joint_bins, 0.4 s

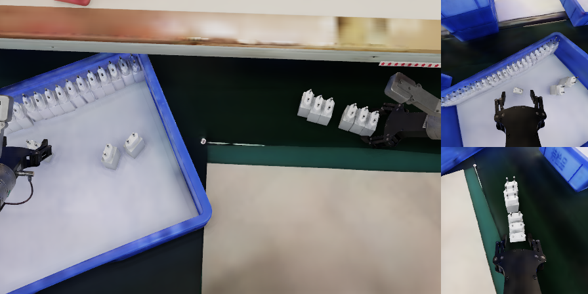R joints 59 43 -81 -38 41 -6 61, 539 -294 22, 24 62 -74, 93 -37 0, 60. L joints 17 61 -7 -116 -73 48 26, 435 401 129, 67 6 -74, -1 -100 -9, 70. Camera 120 17 1102, 32 1 -95, 3 -100 0

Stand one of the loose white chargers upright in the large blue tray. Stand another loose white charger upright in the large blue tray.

129 129 128 127 128 129 128 37 128 128 128 128 128 128 128 255
